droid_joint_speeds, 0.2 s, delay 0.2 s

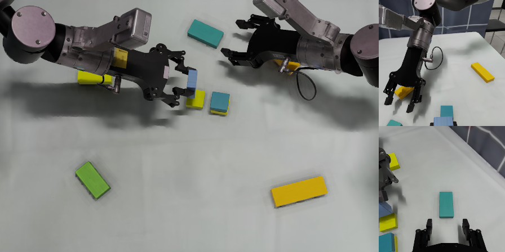R joints 32 36 -49 -76 28 18 37, 507 -69 49, 37 73 -58, 89 -45 0, 53. L joints -60 40 88 -73 -45 -5 -53, 417 22 85, -9 -85 -52, -99 11 -1, 30. Camera 149 2 865, 24 2 -97, 0 -100 -2

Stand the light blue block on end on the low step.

[0.00, 0.00, 0.00, 0.00, 0.00, 0.00, 0.00, 0.25, 0.00, -0.01, 0.00, 0.01, 0.00, 0.00, 0.00, 1.00]
